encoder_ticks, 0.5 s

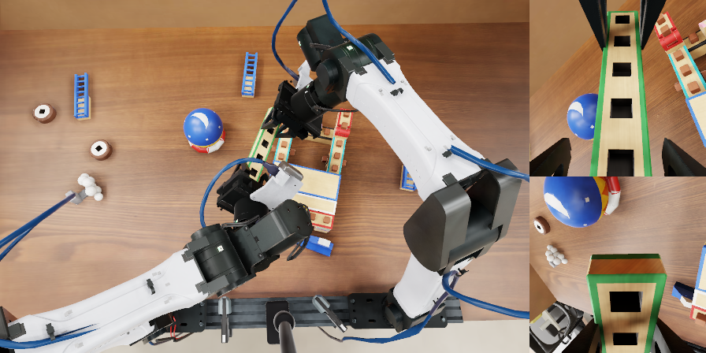R joints 23 113 102 -67 -38 45, 345 9 191, -9 62 -78, -34 -75 -56, 31. L joints -62 73 45 -22 -52 0, 256 47 198, 88 0 -48, -32 -74 -59, 54. Camera 61 29 780, 30 -1 -95, -2 -100 0
2314,3336,3213,1283,1617,2559,31,1341,2876,2557,1797,1462,2047,54

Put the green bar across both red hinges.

2314,3336,3213,1283,1617,2559,0,1372,2891,2543,1855,1503,2086,55
